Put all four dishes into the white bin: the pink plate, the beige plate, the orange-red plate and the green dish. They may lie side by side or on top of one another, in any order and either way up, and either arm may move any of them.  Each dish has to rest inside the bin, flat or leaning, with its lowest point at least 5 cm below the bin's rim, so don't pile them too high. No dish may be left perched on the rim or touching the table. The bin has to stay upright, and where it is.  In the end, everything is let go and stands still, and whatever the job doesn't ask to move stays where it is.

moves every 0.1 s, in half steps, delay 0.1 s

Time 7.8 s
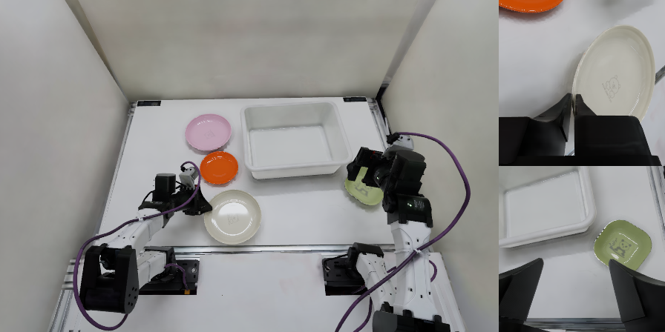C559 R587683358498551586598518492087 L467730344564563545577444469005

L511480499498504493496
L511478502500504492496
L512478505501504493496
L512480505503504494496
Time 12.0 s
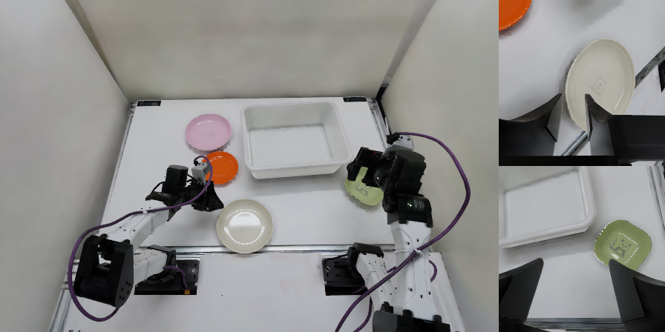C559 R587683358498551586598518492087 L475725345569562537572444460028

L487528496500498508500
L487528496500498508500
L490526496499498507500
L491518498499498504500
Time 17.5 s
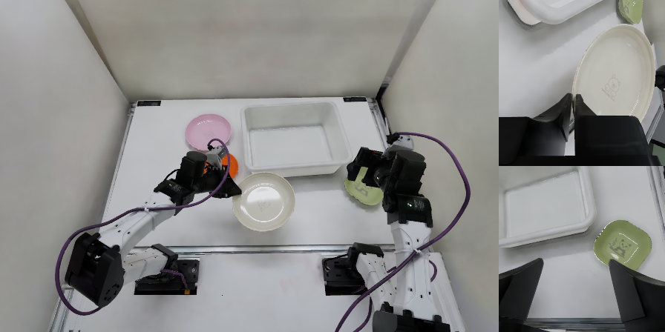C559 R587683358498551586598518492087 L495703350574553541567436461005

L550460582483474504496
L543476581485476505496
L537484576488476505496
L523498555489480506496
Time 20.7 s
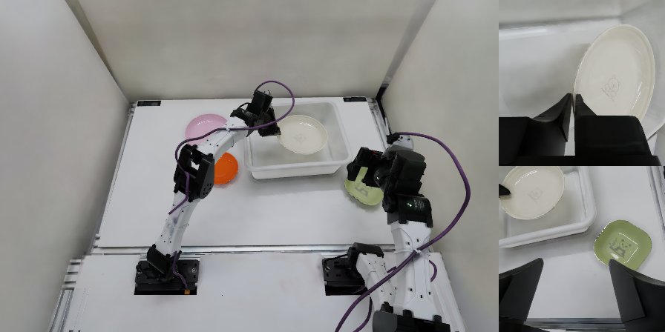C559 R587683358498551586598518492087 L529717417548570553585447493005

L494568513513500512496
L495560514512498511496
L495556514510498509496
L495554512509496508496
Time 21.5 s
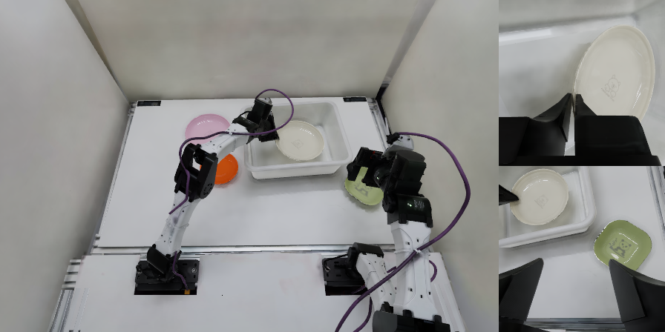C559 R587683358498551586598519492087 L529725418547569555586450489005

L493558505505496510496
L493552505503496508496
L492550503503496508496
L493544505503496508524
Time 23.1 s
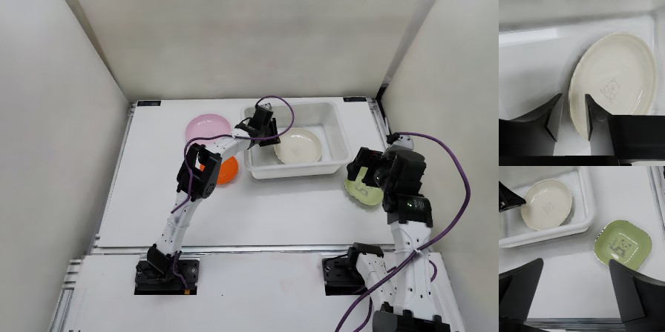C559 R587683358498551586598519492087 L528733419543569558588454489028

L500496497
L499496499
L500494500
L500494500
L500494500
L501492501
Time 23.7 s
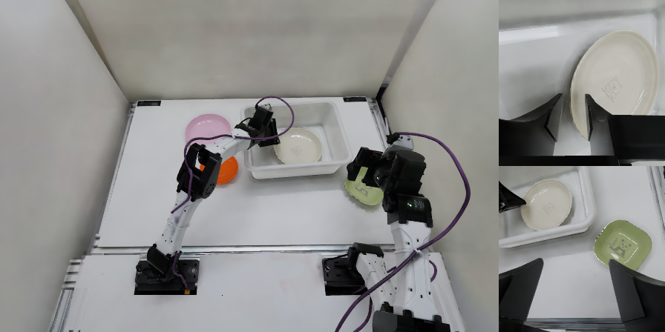C559 R587683358498551586598519492087 L528733418543570557588454490028

L501492501
L501492501
L501492501
L501492501
L501492501
L501492501
L501492501
L501494501
L501492501
L501494501
L501494501
L501494501
L501494501
L500470506503494505500
L499446510506490511500
L492406515509484516500
L488376519512480519500
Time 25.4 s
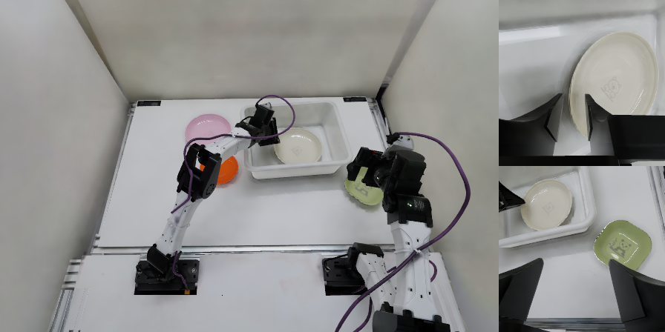C559 R587683358498551586598518492087 L528730419541570558589456491028

L465368515511480521500
L441370512508478521500
L408394509504480520500
L386404508501482517500
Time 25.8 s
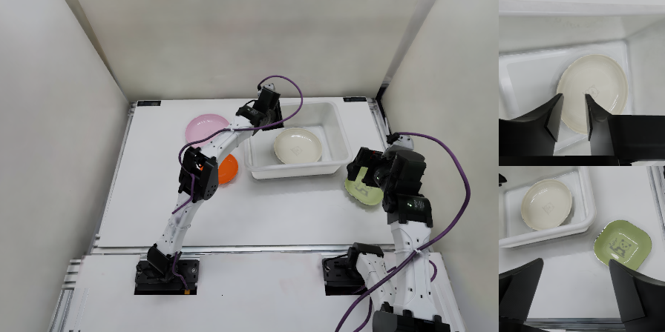C559 R587683358498551586598518492087 L528709422534566567592461493028

L376420510501486511500
L368424519502488507500
L375432520504492504500
L415460507
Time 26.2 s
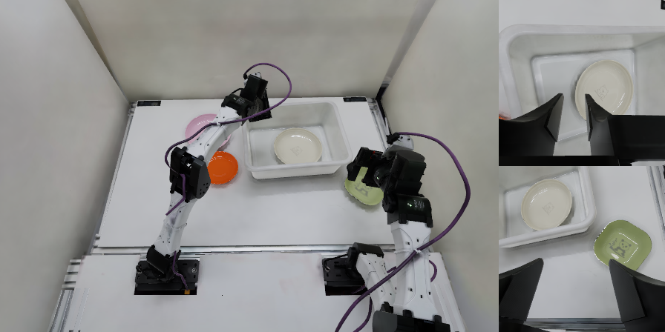C559 R587683358498551586598518492087 L513697424527567569593464498028

L425486503499502501500
L426500501
L410502505497504497500
L427484515
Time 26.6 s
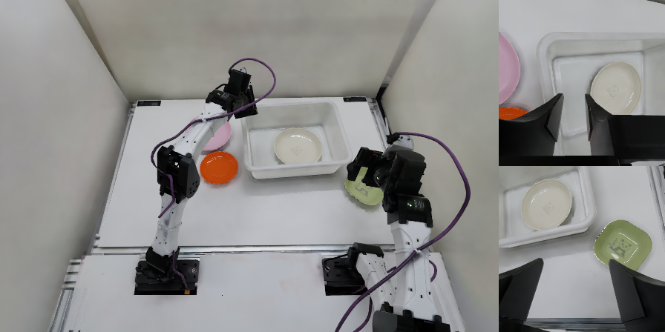C559 R587683358498551586598518492087 L501696424525569568594466500028

L423474523507502493500
L427476521508504491500
L419490516505506491500
L436492512504506493500
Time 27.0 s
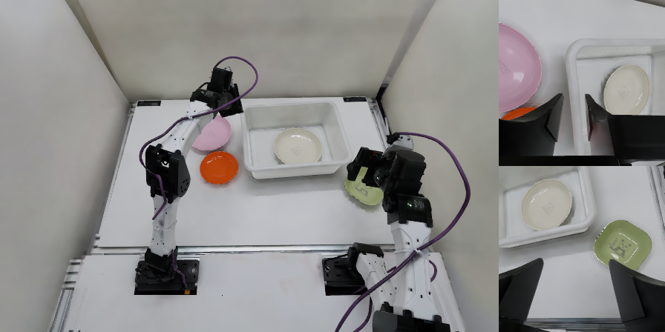C559 R587683358498551586598519492087 L489696426526569567593464501028

L429494517505504494500
L431498516507506493500
L423506514505508491500
L437500513504506493500
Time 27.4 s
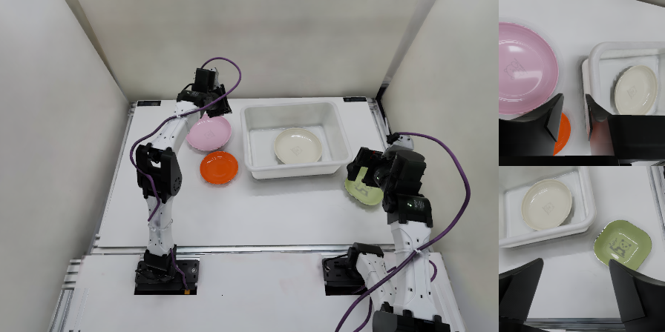C559 R587683358498551586598519492087 L478699428528569566592461501028

L431502516507504493500
L436506515507506493500
L426520514504508493500
L441510512504508493500
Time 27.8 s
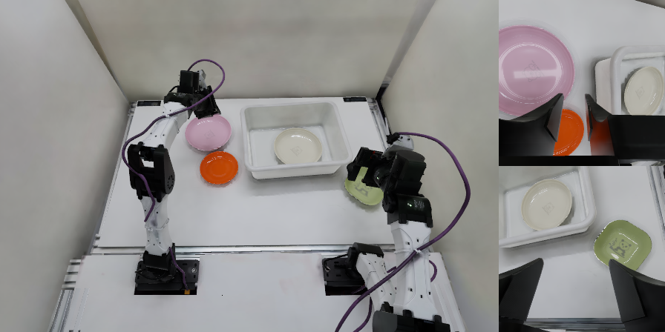C559 R587683358498551586598519492087 L468702430531569566591458501028

L436514515504506493500
L438530515502508491500
L431548514500508492500
L445546510498506493500
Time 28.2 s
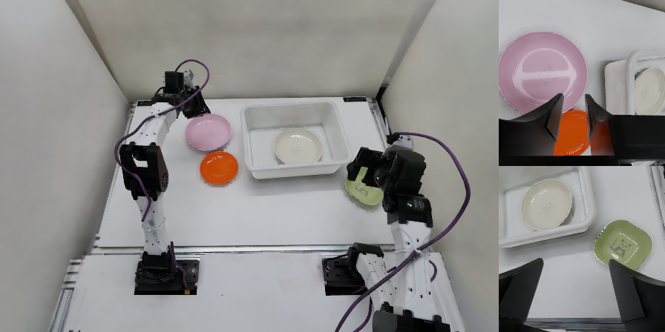C559 R587683358498551586598519492087 L458702431534567566590455500028

L440560513497506495500
L444576514494508492500
L436592515492510490500
L447584511491508492500
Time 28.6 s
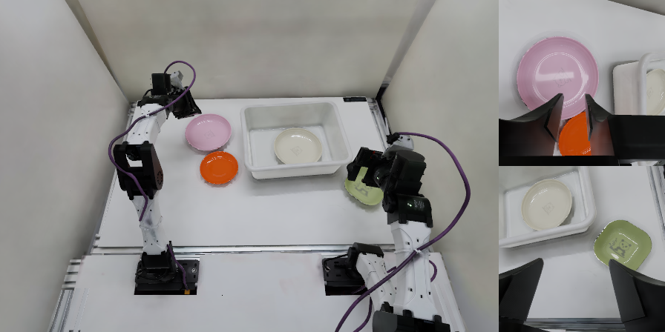C559 R587683358498551586598519492087 L450704433535565567589454498028

L442582510491506492500
L452572511494508492500
L454568512495508490500
L454564515498508490500
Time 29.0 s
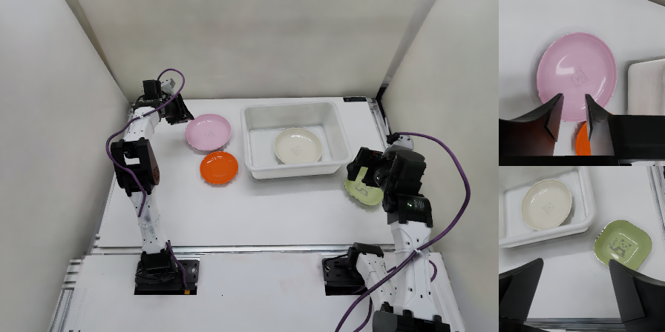C559 R587683358498551586598519492087 L440715434538567563587450500028

L463544515501506493500
L471532514503506494500
L480524517504506493500
L482526517504506493500
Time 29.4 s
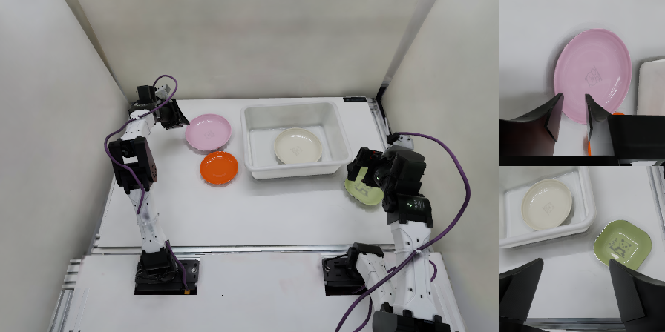C559 R587683358498551586598519492087 L435721434540568562586448500028

L480534514501506493500
L477536511500504494500
L478532510500504494500
L482530508500504494500
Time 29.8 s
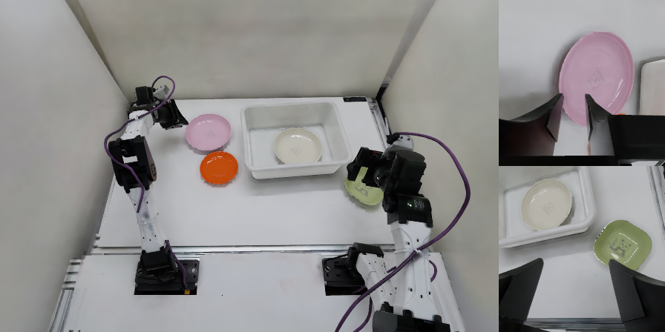C559 R587683358498551586598519492087 L433724435542567562585447499028

L482528508500504494500
L485528508500504494500
L486524506500504494500
L488522505500502494500
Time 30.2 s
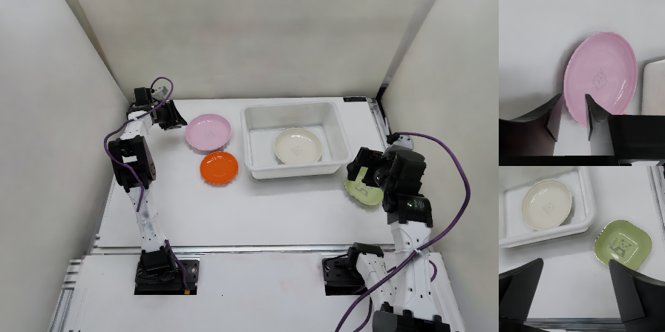C559 R587683358498551586598519492087 L432725436543566561584447498028

L490518505
L490518505
L490518505
L490518505
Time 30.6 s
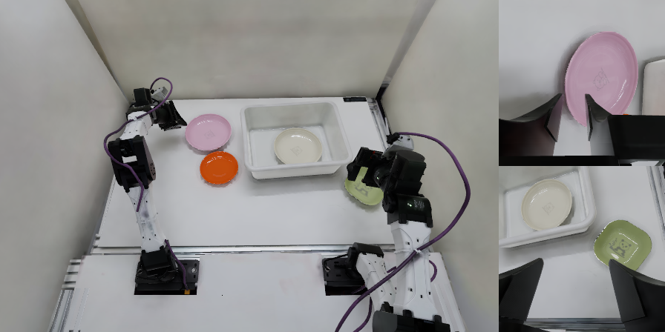C559 R587683358498551586598519492087 L431726436544566561584446498028

L495512503
hold
L503494503
L503492503
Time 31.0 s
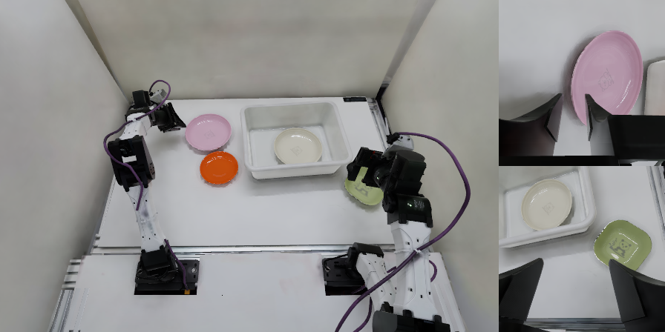C559 R587683358498551586598519492087 L430728436545566561583444499028

L503494503
L503496500
hold
hold
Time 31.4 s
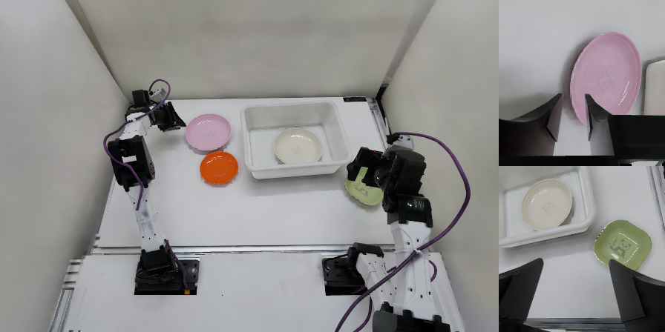C559 R587683358498551586598519492087 L430728437545565561583444498028

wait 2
L513526501
L523554502
L526568501
L527572494494500500500
L527562494493500499500
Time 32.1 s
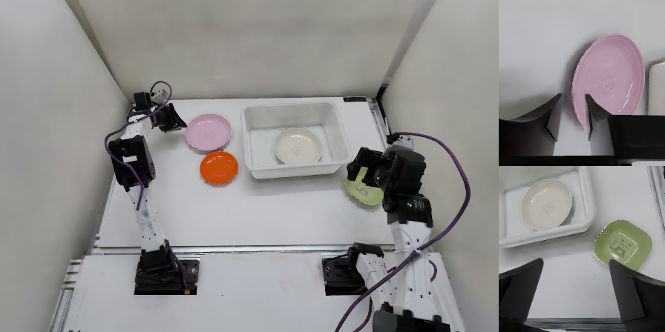C559 R587683358498551586598519492087 L431731438545564563583445496028

L518548495493498499493
L511540491493496499493
L507536490490496499495
L508536488490496499500
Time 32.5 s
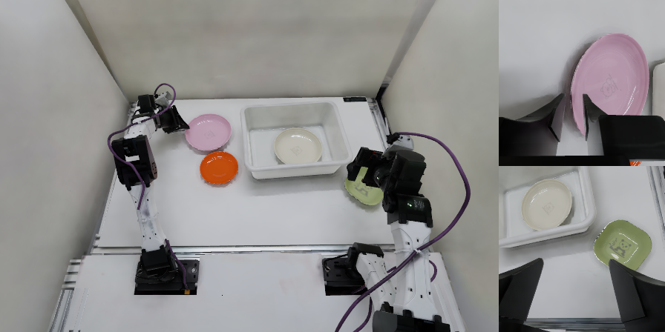C559 R587683358498551586598519492087 L433733438546563563583445494022

L508534488490496499500
L508534488490496499500
L506532487490496499479
L504526490490496499479
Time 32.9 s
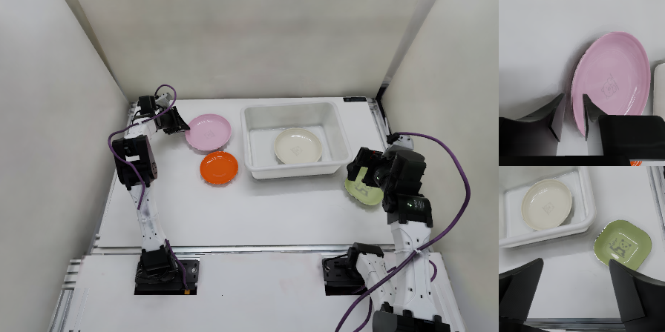C559 R587683358498551586598519492087 L433734438546563563583445494022

L501516496494496500487
L500508497
L500508497
L498508496
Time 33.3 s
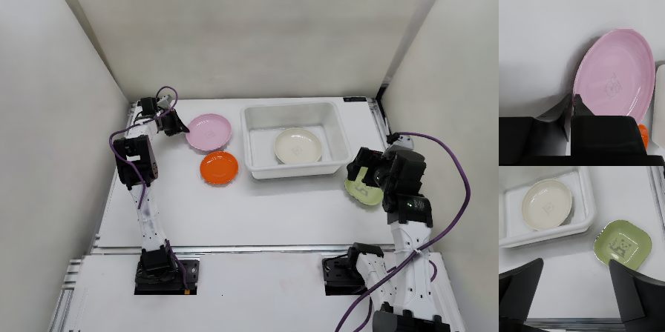C559 R587683358498551586598519492087 L434737437545564562583444497003

L497490495496500499498
L494474495496502496498
L493444493494502492498
L490416491492502488498
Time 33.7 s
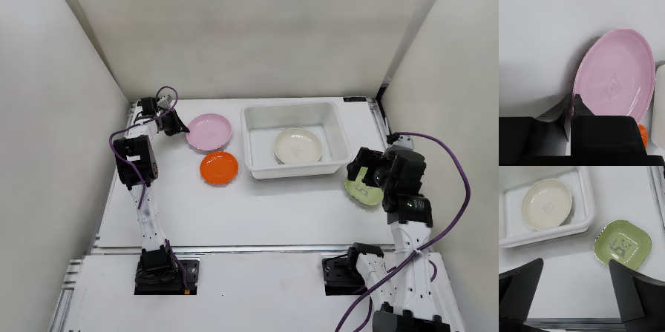C559 R587683358498551586598519492087 L434737437545565562583444498003

L490416496498502487498
L496424502502504489498
L496442499504504490498
L496446502507504490498
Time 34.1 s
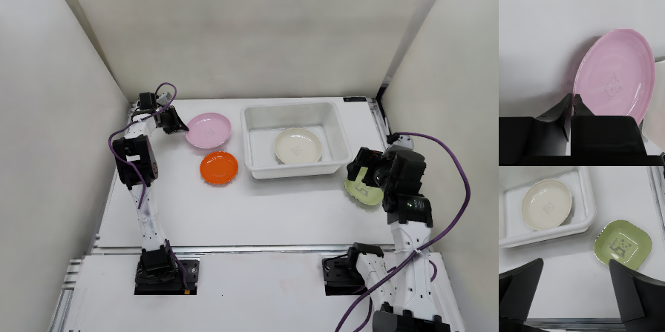C559 R587683358498551586598519492087 L434733436546568558582443501003

L495446506509504490498
L493444510511504491498
L493446510511504491498
L498456509511504494498
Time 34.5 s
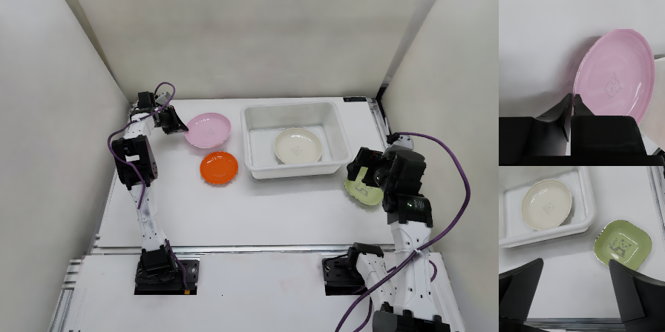C559 R587683358498551586598519492087 L434731435548567557581441501003

L503472503507502495498
L507484498
L506486500
L504488498
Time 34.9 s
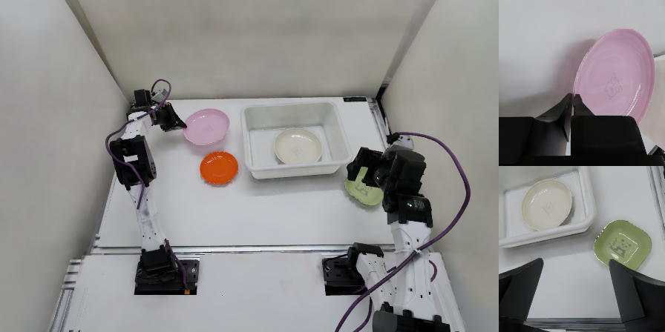C559 R587683358498551586598519492087 L433728436550564558579439499003

L503488500
L503490500
L503490500
L501494501
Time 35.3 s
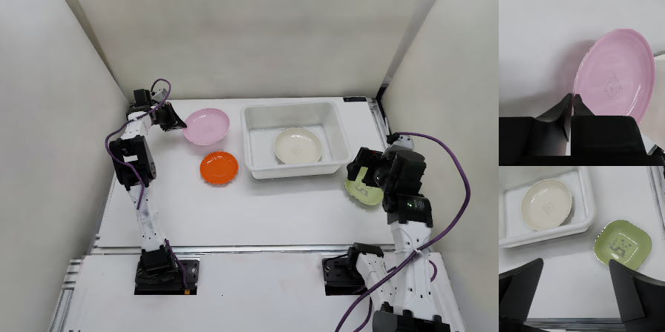C559 R587683358498551586598519492087 L433727436550564558579439499003

hold
L497504503
L496506502
L497506500
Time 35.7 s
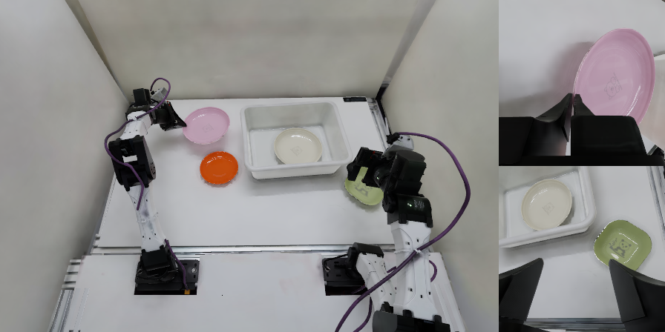C559 R587683358498551586598519492087 L433726436550563559579439498003

L499506501
L500506500
L500506500
L497506500
L497506500
L503482494497500497498
L509458490497500492498
L526422480495500488498
L540384474496500483498
L565354470499500483498
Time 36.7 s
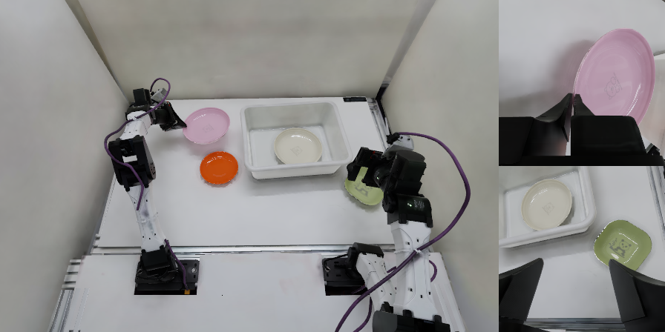C559 R587683358498551586598519492087 L434725435550564558578437502003

L560372478505502486498
L581374476504504487498
L599398471499504489498
L616412464494502492498
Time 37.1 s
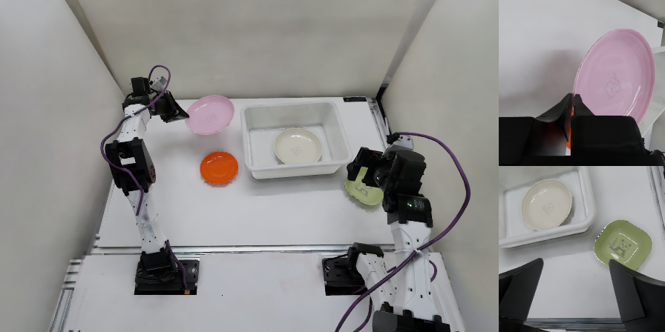C559 R587683358498551586598519492087 L441706432553560560575434500003

L620430465493500496498
L612446468492498500498
L595466472490494505498
L554490481489492506498
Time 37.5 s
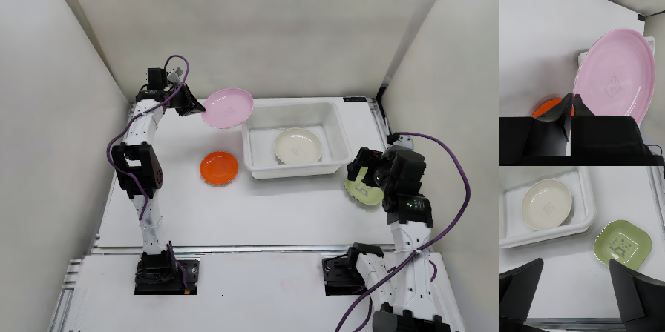C559 R587683358498551586598519492087 L460694428556558559573432497003

L550498486490490508498
L556496486492490509498
L574490483495492512498
L563486484498494509498
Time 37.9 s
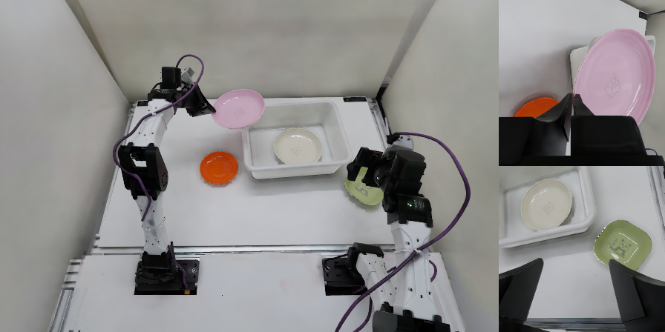C559 R587683358498551586598519492087 L470694426553562557575434502003

L567486485499496510498
L563486489501492511498
L570488493502492513498
L552486499502492510498
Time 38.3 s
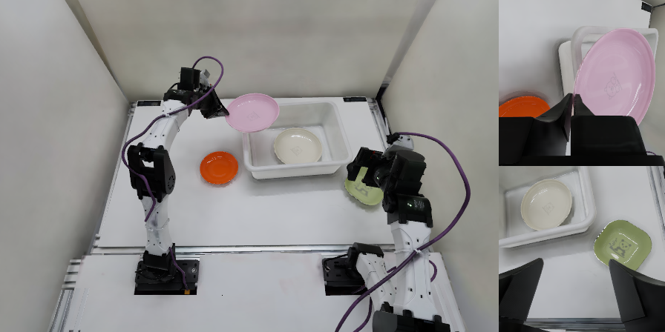C559 R587683358498551586598519492087 L482695423551566556578437503003

L564486498503494511498
L564496501503492511498
L575510500501492514498
L558518504499492513498
